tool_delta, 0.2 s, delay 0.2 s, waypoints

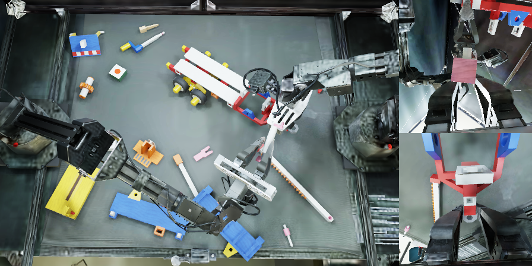R 230 901 370, 6 100 -4, 61 0 80, 19. L 157 805 281, 56 -10 82, -80 21 56, 15. Camera 993, 0 93 35, 100 0 0

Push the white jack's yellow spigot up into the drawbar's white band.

R493499525500509499481 L500498497501499499485
